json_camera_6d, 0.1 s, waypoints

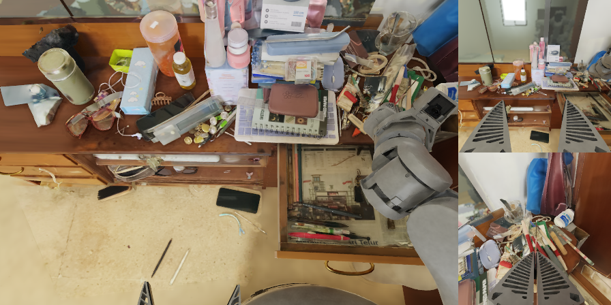R 366 -97 641, 42 -40 82, 77 63 -8, 2. L -53 198 406, 5 -72 69, 100 1 -7, 119. Camera 717, -5 -38 -92
{"right": {"position": [0.366, -0.097, 0.641], "rotation": [0.485, -0.665, -0.568, 0.770, 0.633, -0.084], "gripper": 0.002}, "left": {"position": [-0.053, 0.198, 0.406], "rotation": [-0.044, -0.696, -0.717, 0.998, 0.006, -0.067], "gripper": 0.119}}

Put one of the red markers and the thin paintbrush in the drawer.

{"right": {"position": [0.365, -0.094, 0.636], "rotation": [0.481, -0.656, -0.581, 0.768, 0.636, -0.083], "gripper": 0.000}, "left": {"position": [-0.053, 0.198, 0.406], "rotation": [-0.044, -0.696, -0.717, 0.998, 0.006, -0.067], "gripper": 0.119}}
